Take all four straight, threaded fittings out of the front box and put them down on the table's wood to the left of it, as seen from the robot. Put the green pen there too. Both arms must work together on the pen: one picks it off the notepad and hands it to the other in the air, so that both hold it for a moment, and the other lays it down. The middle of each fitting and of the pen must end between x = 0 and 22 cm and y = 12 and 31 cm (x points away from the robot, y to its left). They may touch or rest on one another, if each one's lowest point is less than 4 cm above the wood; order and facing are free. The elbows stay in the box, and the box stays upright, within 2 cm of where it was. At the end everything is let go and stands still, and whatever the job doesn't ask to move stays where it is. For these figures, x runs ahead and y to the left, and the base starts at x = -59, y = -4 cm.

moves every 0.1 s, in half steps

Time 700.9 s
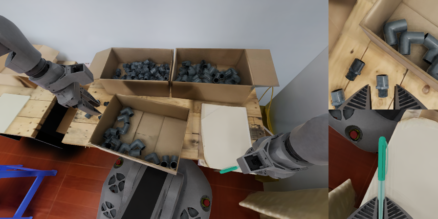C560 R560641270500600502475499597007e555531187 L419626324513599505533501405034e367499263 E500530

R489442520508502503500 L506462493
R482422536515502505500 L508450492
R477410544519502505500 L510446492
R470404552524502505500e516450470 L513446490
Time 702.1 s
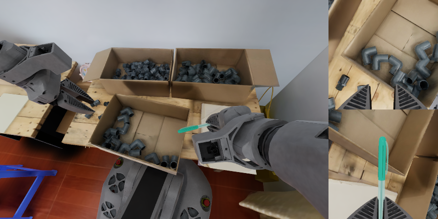C560 R522604295490585552481447583007e561519172 L430601311526596507528500404034e353489254 E500530

R381508521526502506500e498540512 L537482463507506480500
R381520515523502508500 L538488462506508478500
R378516519524500505500 L538492462506508478500e452518472
R376514519524500505500 L535496464505506481500e456520473
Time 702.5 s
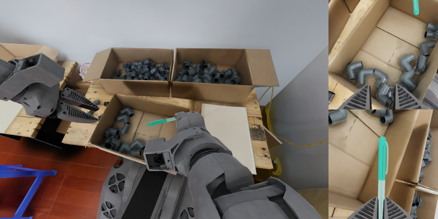C560 R498605301487572568485430570007e559527178 L437600303540591509523500403034e343493248 E500530

R375516517523500508500 L535492470507506480500
R378518510520500507500e462574564 L525498477505504485500
R380522503515500505500e452580566 L514502486502504490500
R394524495510500504500 L508502494
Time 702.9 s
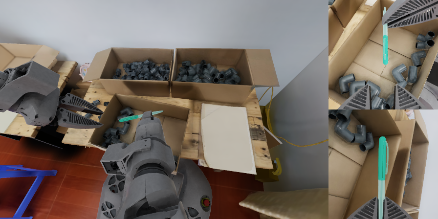C560 R475606305486560579488420559007e552539190 L441599298548587510520500402034e337496245 E500530

R406518492506500504500 L504502498
R433510491
R457508490 Le504488500
R481504495 Le504488500
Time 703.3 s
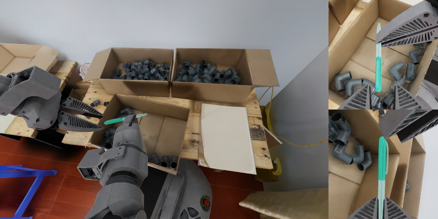C560 R464607304485558580489418557007e545545196 L441600298548587509519499402034e337496245 E500530

R492504497 L508486510
R497504499
L498508496
L498506496
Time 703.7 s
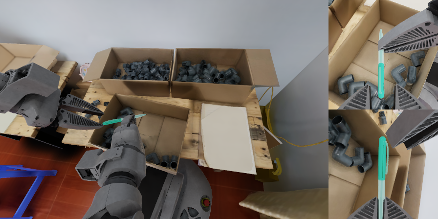C560 R463607303485558580489418557007e545546197 L441599298549587510519500402034e337495245 E500530

hold
hold
hold
hold
